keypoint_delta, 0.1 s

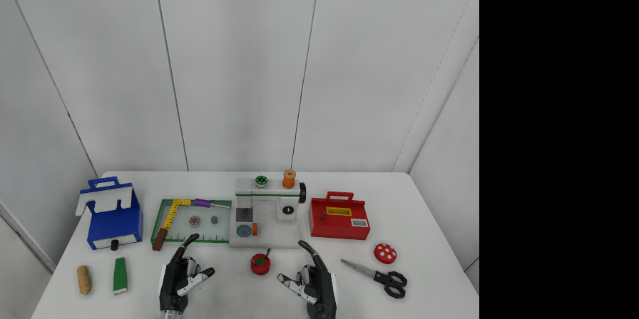R 127 689 378, -65 -65 39, 54 -3 84, 96, tips -64 93 175, -57 212 162, -41 122 106, -58 127 97, -85 124 93. L -100 678 391, 79 -49 37, -42 2 91, 95, tips -3 93 189, -5 211 178, 5 124 115, 24 130 113, 45 130 116. Camera 828, -1 67 74, 100 1 0

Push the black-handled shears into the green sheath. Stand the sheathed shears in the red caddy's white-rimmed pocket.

R510499498495509503494508503 L495497501521504462487509534t499511500i500489503
